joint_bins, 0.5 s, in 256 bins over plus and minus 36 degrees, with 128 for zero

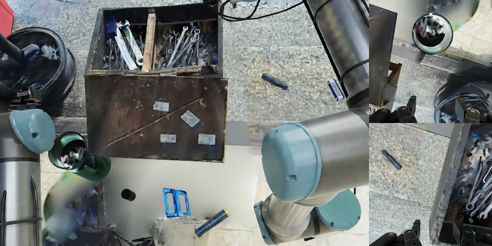R joints 85 -81 79 -98 -87 1, 613 -216 351, 17 3 -99, 9 99 5, 52. L joints 81 -107 100 -103 -88 -5, 463 376 408, 34 -2 -94, 7 100 0, 61. Camera 4 -7 1064, 38 1 -93, -28 -95 -13

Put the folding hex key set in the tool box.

118 115 146 125 129 117 151 128 128 128 128 128 128 181
